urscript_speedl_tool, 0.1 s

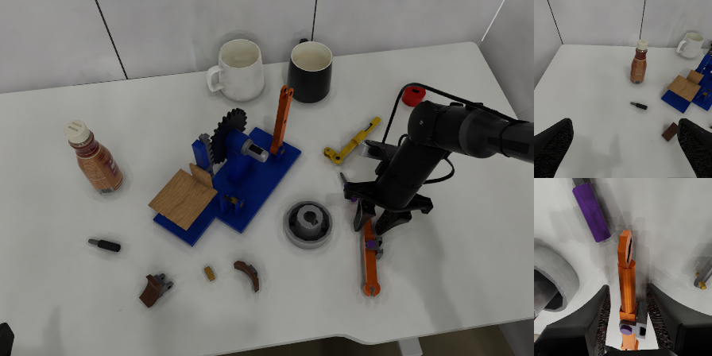R 175 666 297, -27 93 -24, 96 26 -6, 34. L -306 432 65, -10 51 86, 99 -5 14, 100. Camera 687, 0 86 50, 100 0 0

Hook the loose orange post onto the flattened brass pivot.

speedl(in_tool([0.000, -0.002, -0.004, 0.01, 0.03, 0.05]), a=5) # right
rq_move(170) # right
speedl(in_tool([0.000, 0.000, 0.000, 0.00, 0.00, 0.00]), a=5) # left
rq_move(0) # left
